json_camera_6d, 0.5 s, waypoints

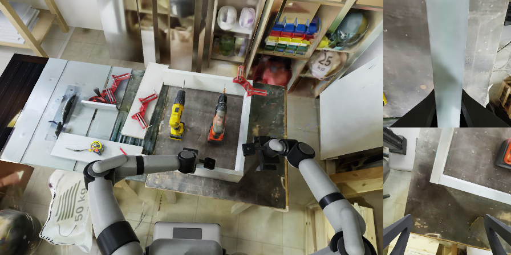R 258 122 983, -30 44 85, -9 -90 43, 87. L -13 174 1107, -2 43 90, -17 89 -43, 18. Camera 1172, 2 -43 -90
{"right": {"position": [0.258, 0.122, 0.983], "rotation": [-0.950, -0.053, -0.307, -0.089, -0.898, 0.432], "gripper": 0.087}, "left": {"position": [-0.013, 0.174, 1.107], "rotation": [0.985, 0.163, -0.060, -0.173, 0.886, -0.431], "gripper": 0.018}}

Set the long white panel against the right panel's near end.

{"right": {"position": [0.258, 0.122, 0.983], "rotation": [-0.950, -0.052, -0.308, -0.090, -0.898, 0.431], "gripper": 0.088}, "left": {"position": [-0.012, 0.176, 1.112], "rotation": [0.985, 0.161, -0.061, -0.172, 0.886, -0.432], "gripper": 0.000}}
